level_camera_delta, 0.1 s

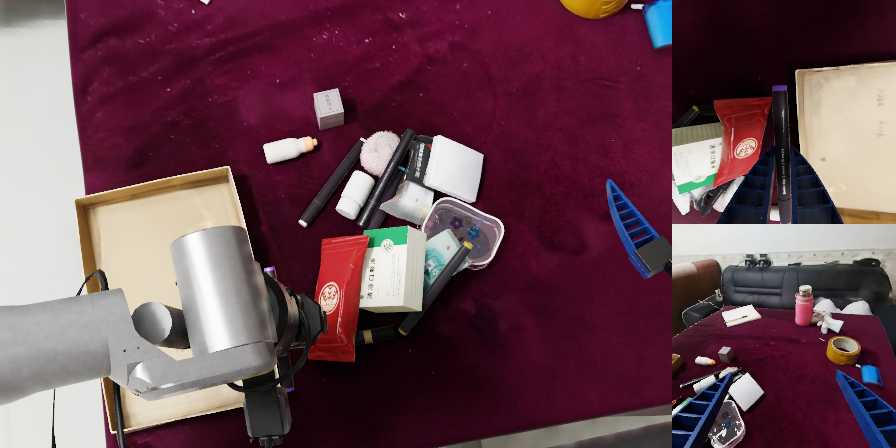R 327 755 249, -47 24 85, 88 3 47, 102. L -66 908 104, 9 100 4, -99 9 -14, 14. Camera 1010, 0 97 25, 100 0 0

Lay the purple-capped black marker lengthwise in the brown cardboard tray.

L433509495491495503493
